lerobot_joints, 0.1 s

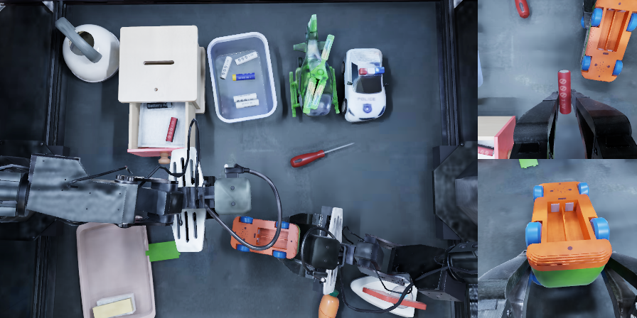R joints 28 12 53 52 -40 -23, -92 -71 46, 13 82 -55, 99 -16 0, 60. L joints -3 1 24 5 39 -13, -15 46 141, 2 -43 -90, -100 -8 2, 13. Camera -11 -10 749, 11 4 -99, 1 -100 -4
{"right_j1.pos": 28.2, "right_j2.pos": 12.1, "right_j3.pos": 52.8, "right_j4.pos": 52.2, "right_j5.pos": -39.8, "right_j6.pos": -22.7, "right_grip.pos": 93, "left_j1.pos": -2.6, "left_j2.pos": 0.7, "left_j3.pos": 24.5, "left_j4.pos": 5.5, "left_j5.pos": 38.9, "left_j6.pos": -12.8, "left_grip.pos": 20}

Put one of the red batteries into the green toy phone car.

{"right_j1.pos": 28.2, "right_j2.pos": 12.1, "right_j3.pos": 52.8, "right_j4.pos": 52.2, "right_j5.pos": -39.8, "right_j6.pos": -22.7, "right_grip.pos": 29, "left_j1.pos": -6.0, "left_j2.pos": 6.7, "left_j3.pos": 19.6, "left_j4.pos": 0.5, "left_j5.pos": 33.6, "left_j6.pos": -1.8, "left_grip.pos": 0}
